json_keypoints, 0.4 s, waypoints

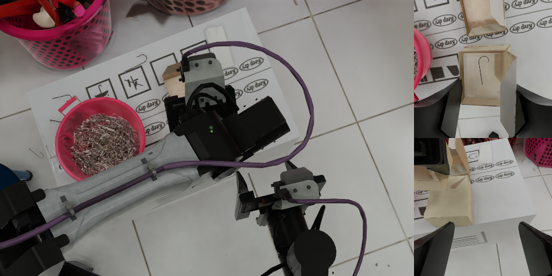R 312 -66 102, 78 59 -21, 59 -80 -8, 84. L 336 60 122, 47 38 -79, 58 -81 -5, 55. Camera 148 -29 966, 20 8 -98, 38 -92 0
{"right": {"points": [218.7, -137.5, 126.6, 281.2, -24.6, 106.0, 342.7, -107.7, 97.6]}, "left": {"points": [279.2, 14.0, 217.2, 357.5, 29.5, 120.0, 313.9, 90.9, 123.9]}}

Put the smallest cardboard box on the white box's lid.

{"right": {"points": [219.8, -139.3, 127.3, 282.2, -25.5, 113.4, 344.6, -106.9, 107.1]}, "left": {"points": [283.9, -2.8, 192.5, 361.2, 21.0, 96.6, 316.4, 78.8, 102.9]}}
